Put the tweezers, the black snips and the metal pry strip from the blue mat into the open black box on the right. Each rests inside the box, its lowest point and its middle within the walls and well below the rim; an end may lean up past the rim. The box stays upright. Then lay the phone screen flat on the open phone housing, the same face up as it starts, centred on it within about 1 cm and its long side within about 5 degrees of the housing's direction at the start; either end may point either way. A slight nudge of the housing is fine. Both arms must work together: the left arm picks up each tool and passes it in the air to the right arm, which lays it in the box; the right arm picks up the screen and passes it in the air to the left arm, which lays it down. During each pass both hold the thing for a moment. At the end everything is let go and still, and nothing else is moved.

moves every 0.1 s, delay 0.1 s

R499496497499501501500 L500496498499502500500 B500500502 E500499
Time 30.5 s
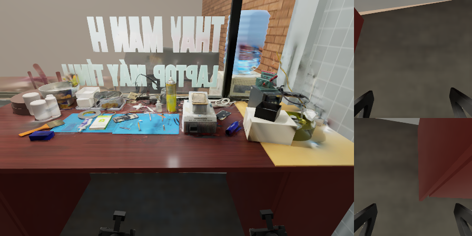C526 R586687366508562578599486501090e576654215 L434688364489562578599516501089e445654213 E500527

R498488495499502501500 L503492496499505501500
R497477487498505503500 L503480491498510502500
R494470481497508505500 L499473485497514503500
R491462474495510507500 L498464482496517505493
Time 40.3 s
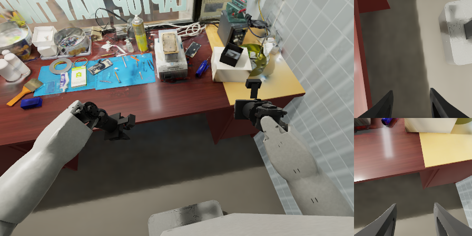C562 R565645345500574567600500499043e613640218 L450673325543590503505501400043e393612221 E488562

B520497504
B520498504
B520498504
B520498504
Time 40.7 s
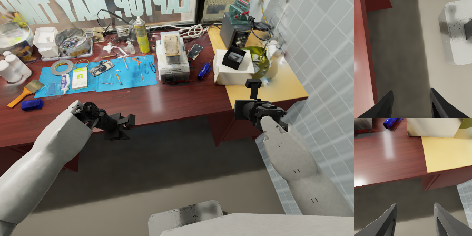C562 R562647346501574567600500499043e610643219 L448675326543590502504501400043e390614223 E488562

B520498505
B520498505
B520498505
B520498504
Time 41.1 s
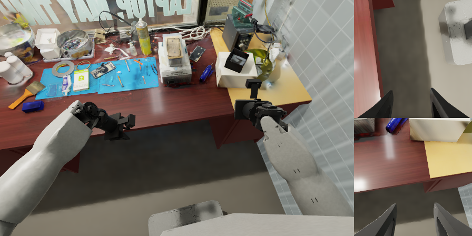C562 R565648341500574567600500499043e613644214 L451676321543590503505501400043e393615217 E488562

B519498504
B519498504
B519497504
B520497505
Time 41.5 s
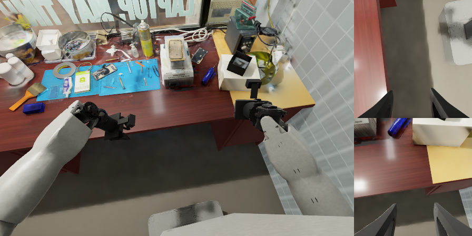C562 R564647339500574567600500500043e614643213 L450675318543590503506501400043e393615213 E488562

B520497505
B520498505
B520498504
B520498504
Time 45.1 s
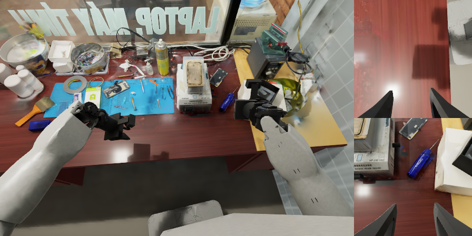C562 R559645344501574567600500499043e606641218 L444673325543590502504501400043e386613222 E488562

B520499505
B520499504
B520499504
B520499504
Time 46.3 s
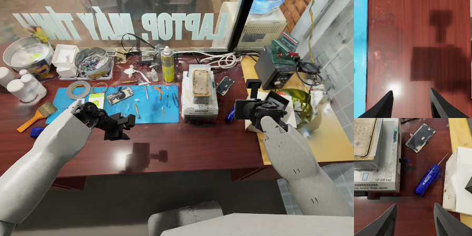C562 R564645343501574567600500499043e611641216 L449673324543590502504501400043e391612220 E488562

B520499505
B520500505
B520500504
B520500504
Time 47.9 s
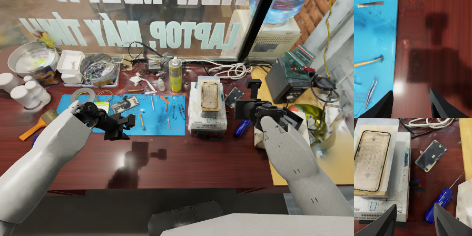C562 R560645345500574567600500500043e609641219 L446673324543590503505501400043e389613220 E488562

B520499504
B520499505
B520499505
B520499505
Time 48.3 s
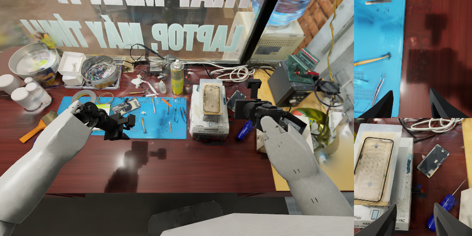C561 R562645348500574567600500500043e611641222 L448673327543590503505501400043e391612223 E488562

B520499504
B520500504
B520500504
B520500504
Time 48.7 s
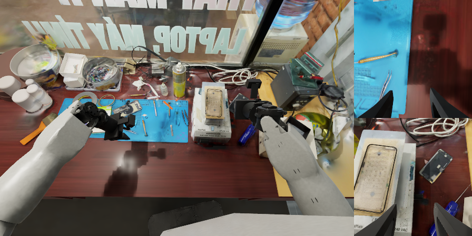C562 R563647343501574567600500499043e611643217 L448675324543590502504501400043e390614220 E488562

B520499505
B520499505
B520499504
B520499504
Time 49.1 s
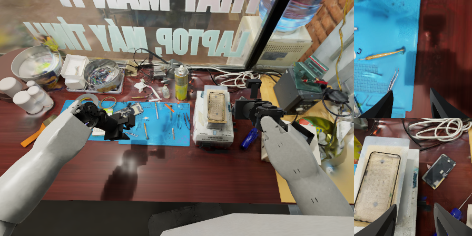C562 R559645344500574567600500500043e608641217 L445673323543590503505501400043e388613219 E488562

B520499504
B515500503
B511500502
B506500501
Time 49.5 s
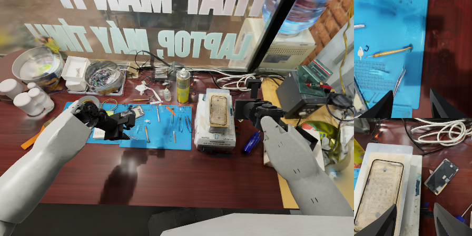C562 R564649341501574567600500499043e611645214 L449677322543590502504501400043e391617218 E488562

hold
hold
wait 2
L499501501500502502500
L498504502500504503500
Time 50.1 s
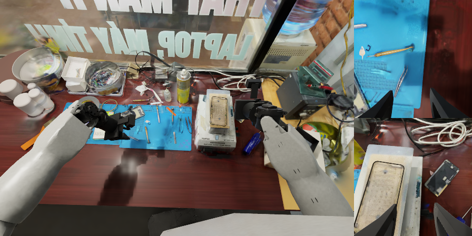C562 R566646345499574567600500501043e616642219 L451674323542591503506501400043e396613219 E488562

L496508506501507507500
L492513509501508510500
L493516512502511513500
L494518514502513514500
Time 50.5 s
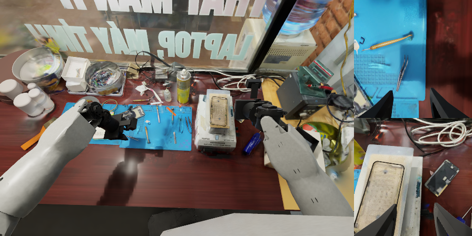C562 R566646345499574567600500501043e616642219 L448679324532595500496502400043e396613222 E488562

L492518515503513515500
L492517515503512514500
L496509510502508508500
L498508507501505505500
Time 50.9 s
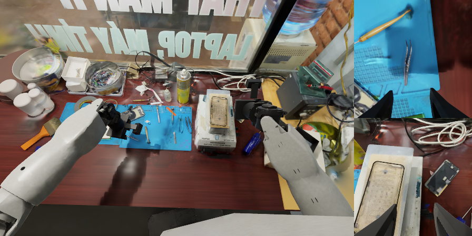C562 R566646345499574567600500501043e616642219 L445688328512599499478502403043e399613229 E488562

L498510505500504505500
L495511506501504506500
L500509504501504504500
L501505502500503502500
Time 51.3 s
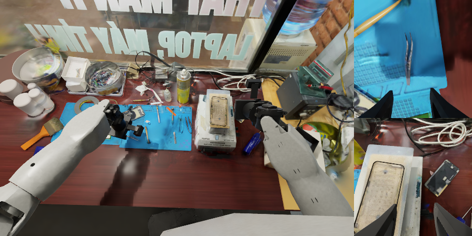C562 R566646345499574567600500501043e616642219 L443693330504600499471500404043e401614232 E488562

L500504502
L499504503500501501500
L499505502
L501506502501501501500
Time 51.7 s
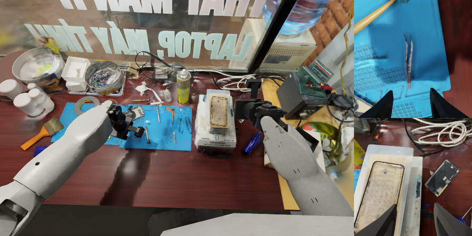C562 R566646345499574567600500501043e616642219 L443695330502600499470500405043e402614233 E488562

L501505501
L501503500
L501501500
hold
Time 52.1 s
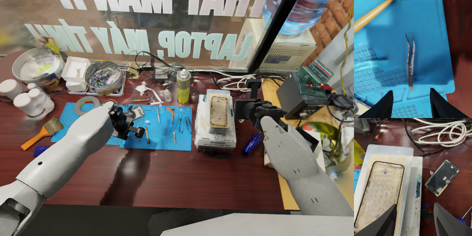C562 R566646345499574567600500501043e616642219 L443696331502600500469500405043e403615233 E488562

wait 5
L501502500
L502505500
L503505500
L502505500
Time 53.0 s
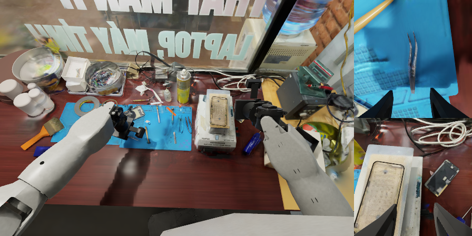C562 R566646345499574567600500501043e616642219 L443698331502600500469501405043e403615234 E488562

L501505500
L500505500
L500505500
L501506500
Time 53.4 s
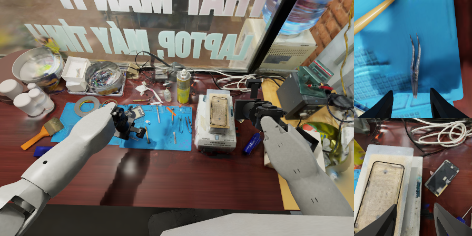C562 R566646345499574567600500501043e616642219 L443700332502600501469501405043e405616234 E488562

L501506499
L501505499
L501505499
L500506498
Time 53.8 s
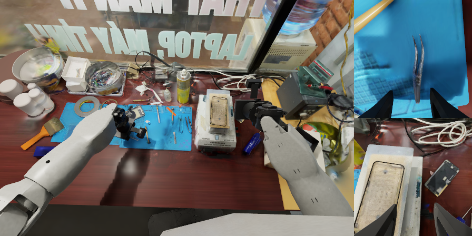C562 R566646345499574567600500501043e616642219 L443702333502600501469501405043e406616235 E488562

L500505498
L500500500
hold
L500499499
hold
L500498499
L500498499
L500498499500500500460
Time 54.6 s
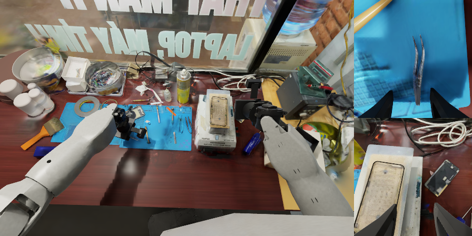C562 R566646345499574567600500501043e616642219 L443702333502600501469501405043e406617235 E488562

L500499499500500500460
L500499499500500500471
L500498499500500500491
L499498499500500500495
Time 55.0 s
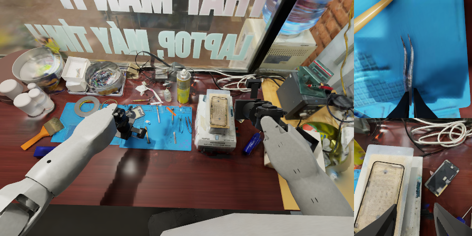C562 R566646345499574567600500501043e616642219 L443702333502600501469501405005e406617235 E488562

L499499499500500500495
L500499499500500500495
R499498499501498501500 L501493498
R497499497502496502500 L502488498500500499495
R497499493503492503500 L510480497499499495495
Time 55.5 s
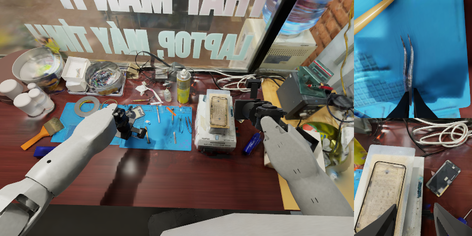C562 R564646344496573568600503504043e620640219 L445701333502600501468502405005e405616235 E488562

R497500490504488503500e556471498 L516475494498498492495
R496500488505486503500e566462500 L523474494498497488495
R496500488506484504500e569455502 L529478491497497486495
R495499488506485504500e561457503 L525486489497498489495
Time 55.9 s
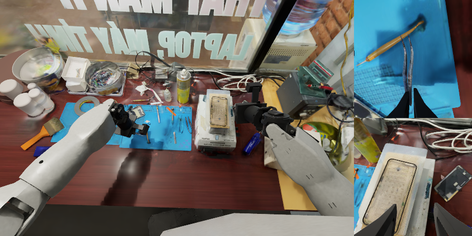C562 R562645342484569571598507516043e633633218 L452693332516599500472504404005e404616234 E488562

R495500486506485504500e557455502 L526488489497499489495
R494500485506483504500e551455502 L530486488497498486495
R496501487505485503500e539463500 L528487489497498487495
R497502487505487503500e532467499 L528486490497498488495
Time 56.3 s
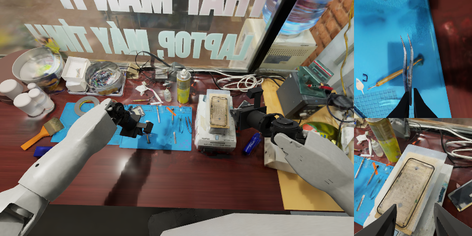C562 R559645338465561571593512536043e650620219 L463688328533594497476505403005e405618231 E488562

R496501488505487504500 L532485490497498486495
R497502489504489503500 L530485491497498487495
R499502491504489502500 L531486490497499487495
R497500491505487504500 L533485490497498485495
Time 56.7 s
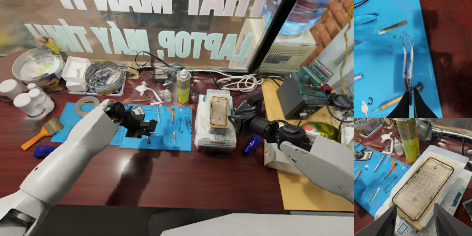C562 R555645333447553566583515554043e661609220 L474682325550586494480505402005e407620228 E488562

R497501490504488504500 L530486491498498487495
R499502491505489503500 L530487490498498487495
R495501490505488504500 L533484490497498485495
R496501490504489503500 L530485491497498487495
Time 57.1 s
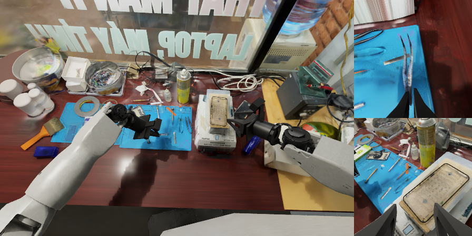C562 R553644329432543559570517569043e666603221 L486676323567574494484506401005e410624225 E488562

R497501492505489503500 L531486490498498487495
R495500490505487504500e504492502 L534483490497498485495
R496502491504489503500 L530485490497499487495
R496501491504489504500 L531486490497499487495
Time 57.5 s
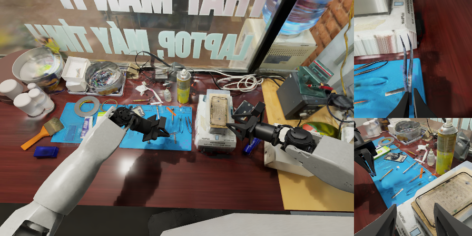C562 R551644326420536549557515581043e668600222 L498670320579561494488506401005e415628222 E488562

R495499490505487505500 L533483490498498485495
R496499492505489504500 L529485491498498487495
R496498495506489504500 L531486489497498487495
R494497492506487505500 L533483491497498485495
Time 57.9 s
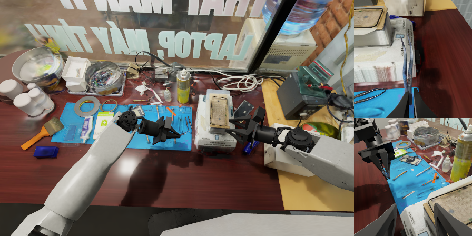C562 R548644321411527537541513590043e668599224 L509665317589546495492505400005e420632219 E488562

R496498494505489504500 L530483491498498486495
R496497496505490504500 L531484490497498487495
R494497493506487505500 L532483490497498485495
R495497494505489504500 L528484492498498487495e524512488
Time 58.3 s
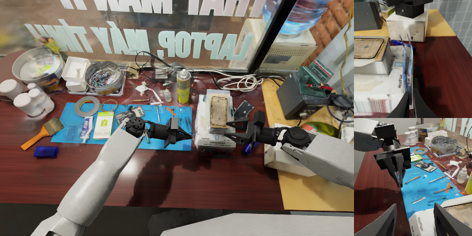C562 R546645316404519521523509597043e667601227 L521659315596527497496503400005e428637216 E488562

R493497496506489504500 L529485491497498487495
R489497492507486506500 L529485491497498487495
R481498493505488505500 L523487492498499490495
R478497500504493504500 L514492495499499494495
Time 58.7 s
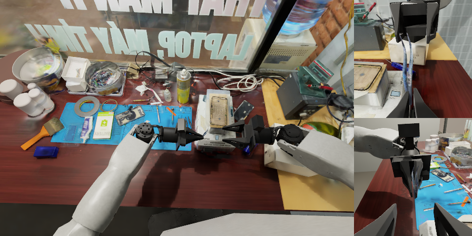C562 R543645312401512506507504600043e664605230 L530654313599513499499501400005e435641213 E488562

R482496502503496503500 L506494498499499497495
R485496502502498502500 L501496499
R487498502 L499497500
R487499501 L499497500
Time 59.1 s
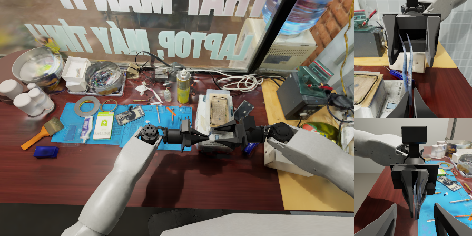C562 R535645312400509501501500600043e659611232 L533653312600508500500500400005e438642212 E488562

R489498502 L500497500
R491498501 L499497500
R493498502 L499497500
R493498502 L499497499
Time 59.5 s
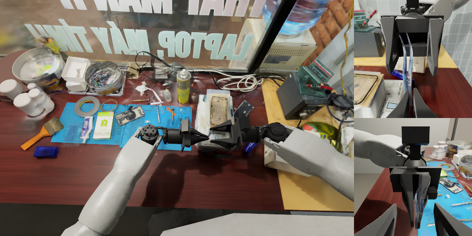C562 R532645312400508501501500600043e657614233 L533653312600508500500500400005e438642212 E488562

R492499501 L499497499
R492499501 L499497500
R495498501 L499497500
R498498501 L499497500
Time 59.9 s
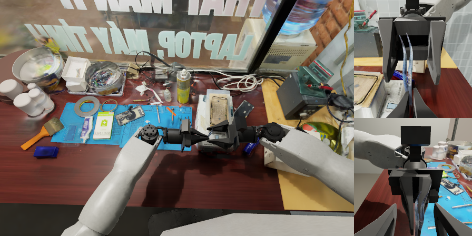C562 R530645312400508501501500600043e655615233 L534653312600508500500500400005e438642212 E488562

R500498501500500499460 L499498500
R500499501500500499460 L499498500
R500499501500500500472e497501498 L500498499
R500498501500499500492 L500498500
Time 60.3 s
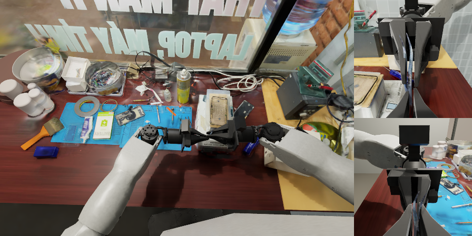C562 R529645312400508501501500600008e655615233 L533653312600508499499500400005e438642212 E488562

R499499499500499500494 L500498500
R500498499500500500494 L500498499
R500498499500500500494 L499498499
L500498499
L500498499
L500498500
L500498500
L500498500
L500498500
L500498500
L500498500
L500498500
L500498500
L500498500
L500498500
L500498500
L500498500
L500498500
L500498500
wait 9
L500498500501500500529
L500498500500500500529
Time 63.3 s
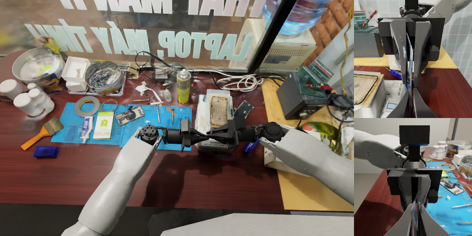C562 R529645312400509501501500600007e655616233 L533653312600508500500500400011e438642211 E488562

L500499500500500500523
R500498500 L499501500500500500505
R500498500
R500498500
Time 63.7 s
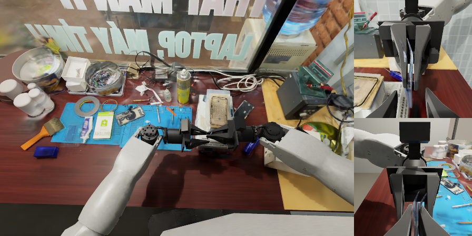C562 R529646312400509501501500600007e655615233 L534652312600507500500500400033e438642211 E488562

R500498501
R505497500 L494500501
R511497500 L489500501501501501500
R522498500500500497494 L482502503503503503500
R530498500500499495494 L478504504504505506500
R537499499501499491494 L479509507507507509500
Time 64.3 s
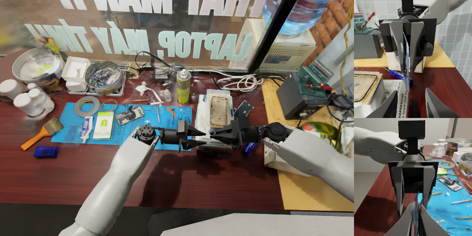C562 R534646312401511501501501600007e658612232 L530653310600508497497502400033e436641212 E488562

R539500498501499487494 L480509513510509511500
R525501497500499491494 L488504511507506507500
R525502498500499489494 L491506510508507508500
R529502499500499486494 L491511509510510511500
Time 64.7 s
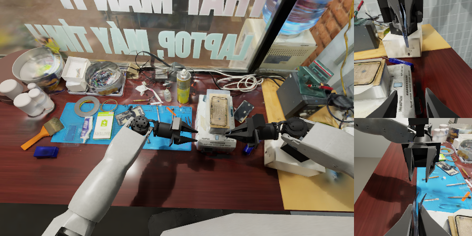C562 R547646313403525501501499600007e669596235 L523655315597521488485514402033e431638221 E488562

R536505495500498482494 L490515510511512514500
R539504500501498480494 L487511515512511513500
R536504498500498482494 L486508518513511512505
R524503495500498488494 L491504512508507508505
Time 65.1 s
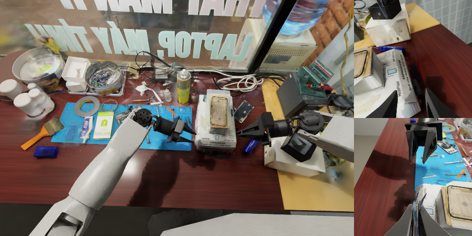C562 R560647313410545500499498600007e676582238 L521663316589539478468522408033e430635228 E488562

R522504495499498489494 L493506510507507508500
R516502497499499492494e506475507 L495504506505505505500
R524503496499498488494e507463511 L494509506507507508500
R532503497500498484494 L491511509509510511500e492485521
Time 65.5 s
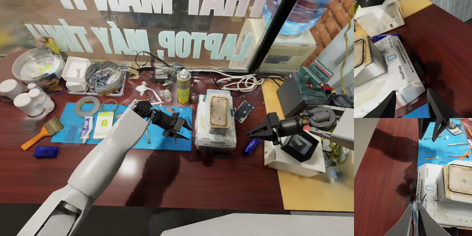C562 R568648314417556499497498600007e680569243 L517666319583550475457527414036e428632235 E488562

R541508493499498479494e504496476 L489514511511512514500e492482526
R550509492499498475494e502508464 L486507519513512513500
R556508494500499473494e500516458 L485507519513511513500
R560510492499500472494e499518457 L487510515512511513500
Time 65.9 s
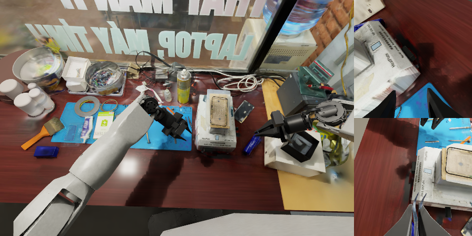C562 R579649314431573498493496600007e680568237 L513673323566570471437530428036e426627242 E488562

R558509493499501474494e498516463 L489512511512512513500
R546507494499501480494 L490512513512512513500e496484520
R535506494499500484494 L490512513511512513505e496483520
R534503496500498483494e498507488 L488508517512512512505
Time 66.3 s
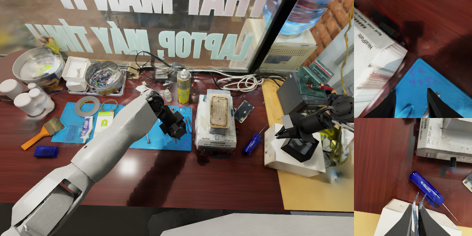C562 R600653313458591498493499600007e680573227 L510681324546584472420525446038e426624248 E488562

R535502498501498483494e496511487 L486506520513511512500
R532500501502500484494 L489509516513512512500
R533502500501500484494 L491512511512512513500
R533502500500498484494e498503496 L493511511511512512500
